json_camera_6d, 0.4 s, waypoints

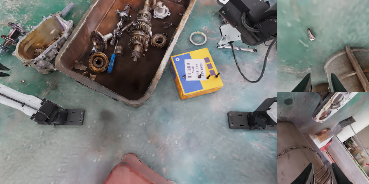R 379 -227 522, 56 -47 68, -41 -87 -27, 22. L -566 -84 712, 38 12 92, -11 -98 18, 23. Camera 705, -8 -31 -95
{"right": {"position": [0.379, -0.227, 0.522], "rotation": [-0.718, 0.131, 0.684, -0.413, -0.871, -0.267], "gripper": 0.022}, "left": {"position": [-0.566, -0.084, 0.712], "rotation": [-0.916, 0.174, 0.361, -0.115, -0.977, 0.179], "gripper": 0.023}}

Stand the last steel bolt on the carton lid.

{"right": {"position": [0.399, -0.224, 0.548], "rotation": [-0.800, 0.035, 0.599, -0.303, -0.886, -0.352], "gripper": 0.022}, "left": {"position": [-0.562, -0.073, 0.738], "rotation": [-0.763, 0.528, 0.371, -0.432, -0.845, 0.315], "gripper": 0.022}}
